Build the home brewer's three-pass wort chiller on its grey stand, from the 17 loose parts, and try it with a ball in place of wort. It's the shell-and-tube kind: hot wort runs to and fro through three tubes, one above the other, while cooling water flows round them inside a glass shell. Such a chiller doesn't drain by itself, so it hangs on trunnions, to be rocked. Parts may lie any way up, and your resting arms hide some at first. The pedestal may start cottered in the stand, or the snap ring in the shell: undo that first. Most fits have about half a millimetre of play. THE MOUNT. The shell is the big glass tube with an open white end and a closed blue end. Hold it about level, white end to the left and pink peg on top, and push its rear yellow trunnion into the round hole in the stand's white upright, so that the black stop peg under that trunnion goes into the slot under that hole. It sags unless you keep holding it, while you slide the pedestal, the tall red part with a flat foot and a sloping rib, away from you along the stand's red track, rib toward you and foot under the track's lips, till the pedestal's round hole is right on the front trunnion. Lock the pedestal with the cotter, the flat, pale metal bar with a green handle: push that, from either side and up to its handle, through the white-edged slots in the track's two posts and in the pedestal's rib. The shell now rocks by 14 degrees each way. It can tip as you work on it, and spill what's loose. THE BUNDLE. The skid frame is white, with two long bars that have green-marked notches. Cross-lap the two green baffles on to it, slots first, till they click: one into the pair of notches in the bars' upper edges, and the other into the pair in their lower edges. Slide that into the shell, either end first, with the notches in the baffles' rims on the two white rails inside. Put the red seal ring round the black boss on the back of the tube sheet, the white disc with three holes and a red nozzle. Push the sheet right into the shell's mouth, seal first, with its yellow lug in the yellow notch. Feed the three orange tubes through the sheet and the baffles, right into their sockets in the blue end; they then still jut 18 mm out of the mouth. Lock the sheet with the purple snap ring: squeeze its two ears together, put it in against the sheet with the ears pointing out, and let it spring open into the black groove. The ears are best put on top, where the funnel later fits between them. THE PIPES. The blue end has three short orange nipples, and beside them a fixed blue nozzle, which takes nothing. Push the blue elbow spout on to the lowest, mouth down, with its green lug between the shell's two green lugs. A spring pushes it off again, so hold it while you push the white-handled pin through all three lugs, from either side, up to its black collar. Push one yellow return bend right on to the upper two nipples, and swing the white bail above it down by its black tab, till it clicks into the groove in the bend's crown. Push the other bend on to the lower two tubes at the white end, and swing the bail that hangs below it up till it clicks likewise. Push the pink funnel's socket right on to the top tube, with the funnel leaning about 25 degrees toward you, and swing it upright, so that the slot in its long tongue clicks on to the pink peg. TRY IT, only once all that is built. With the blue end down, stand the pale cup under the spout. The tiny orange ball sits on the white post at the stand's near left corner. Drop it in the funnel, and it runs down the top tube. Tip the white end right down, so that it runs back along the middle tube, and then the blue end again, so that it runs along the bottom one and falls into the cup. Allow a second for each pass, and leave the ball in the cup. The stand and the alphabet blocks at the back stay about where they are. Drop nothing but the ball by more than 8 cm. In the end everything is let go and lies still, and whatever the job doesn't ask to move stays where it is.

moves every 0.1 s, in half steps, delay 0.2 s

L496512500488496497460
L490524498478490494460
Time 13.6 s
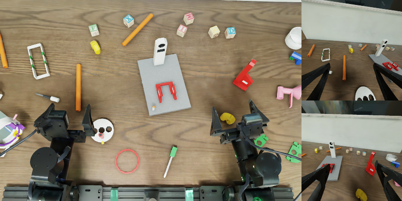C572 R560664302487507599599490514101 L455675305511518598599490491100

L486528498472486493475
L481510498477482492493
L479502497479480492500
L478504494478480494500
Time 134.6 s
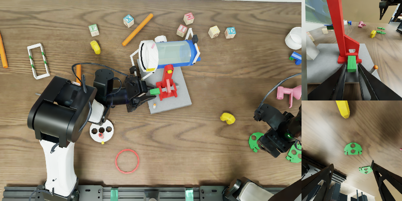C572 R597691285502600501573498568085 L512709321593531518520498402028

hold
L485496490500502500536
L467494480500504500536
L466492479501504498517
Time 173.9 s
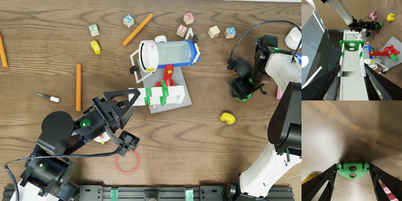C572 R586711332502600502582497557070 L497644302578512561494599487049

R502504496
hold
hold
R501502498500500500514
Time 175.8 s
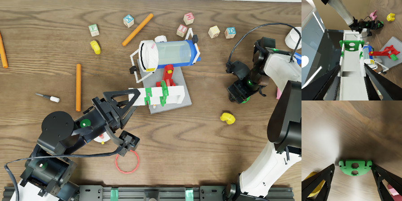C572 R586709329501600499582500557082 L497644302578512561494599487049

R532482464561494571500
R510486460568488566500
R499472471577486557500
R500442471594488545500
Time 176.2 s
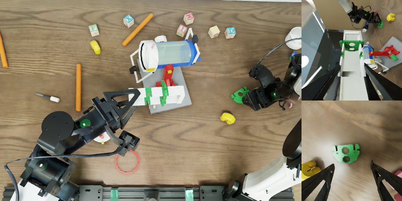C572 R597708320471591530585511552082 L497644302578512561494599487049

R507424468609492536500
R496426480600498528500
R482434500583500522500
R461464521549494519500
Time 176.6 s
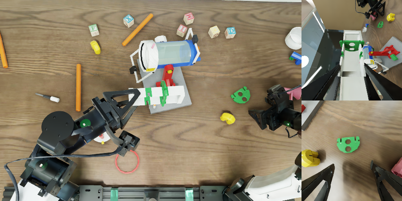C572 R601705313461567563586501551082 L497644302578512561494599487049

R457492526521492517500
R470498521507494514500
R478500509500498513500
R490494502502500510500
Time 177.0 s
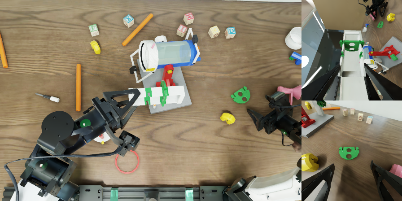C572 R597704316457553573584494554082 L497644302578512561494599487049

R495490502503500508500
R495490502505498509500
R495490502506498507500
R495492502504498506500
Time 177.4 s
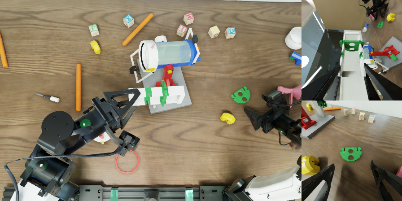C572 R596704316456553573584496554082 L497644302578512561494599487049

R497494501
R499496502
R502498501
R504498502
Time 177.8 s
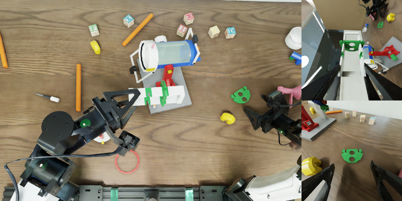C572 R595703316454551573584498554082 L497644302578512561494599487049

R505498503
R505498503
R505498503
R505498503
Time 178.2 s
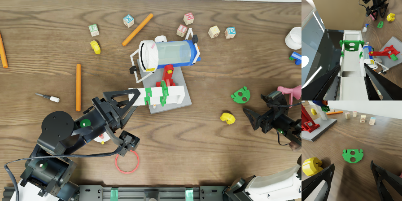C572 R595703316454551573584499554082 L497644302578512561494599487049

R504498502
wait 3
R493508510
R484514519
R474524527
